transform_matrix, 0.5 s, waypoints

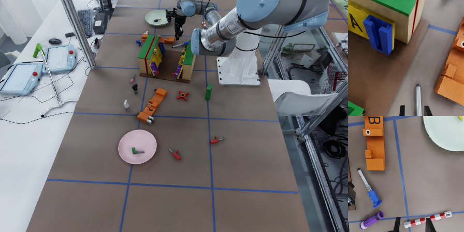R 403 -435 256, -26 4 -97, -16 -99 0, 40. L 413 -238 100, 15 4 -99, 28 -96 0, 31. Camera 377 1112 1026, 3 -58 -82, -100 -4 0
right matrix: 0.953 -0.163 -0.255 0.403 -0.158 -0.987 0.042 -0.435 -0.259 0.000 -0.966 0.256; gripper: 0.040
left matrix: 0.948 0.282 0.148 0.413 0.279 -0.959 0.043 -0.238 0.155 0.000 -0.988 0.100; gripper: 0.031

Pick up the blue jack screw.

right matrix: 0.953 -0.163 -0.256 0.403 -0.157 -0.987 0.043 -0.435 -0.259 -0.001 -0.966 0.256
left matrix: 0.946 0.291 0.145 0.410 0.288 -0.957 0.044 -0.252 0.152 0.000 -0.988 0.083; gripper: 0.032
